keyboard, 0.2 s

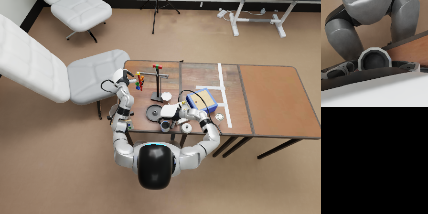R 36 1022 442, -18 91 -38, -92 -2 39, 59, tips -20 98 174, -21 170 178, -20 111 95, -39 113 88, -57 125 83. L -160 860 685, 62 64 45, -55 -6 84, 19, tips 5 120 168, 5 150 170, 13 112 98, 34 115 95, 53 125 92. Camera 1067, 0 87 49, 100 0 0

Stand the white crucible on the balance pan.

R> a1 r8 s1 x12 L> a16 r11 s5 z7
